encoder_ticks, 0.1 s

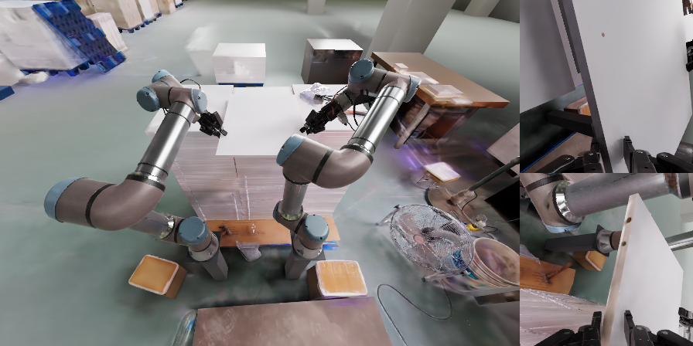R joints 51 -93 74 -23 -63 -68, 344 -228 69, -22 76 -61, -20 57 80, 27. L joints 78 -105 90 -69 -136 190, 325 145 69, -23 -69 -69, -22 -65 72, 29. Camera -340 -4 567, 66 -2 -75, -2 -100 1
2629,986,2895,1782,1326,1270,27,2936,851,3077,1265,496,4210,29

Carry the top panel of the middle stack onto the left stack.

2660,972,2910,1769,1349,1292,0,2977,859,3058,1312,502,4266,0
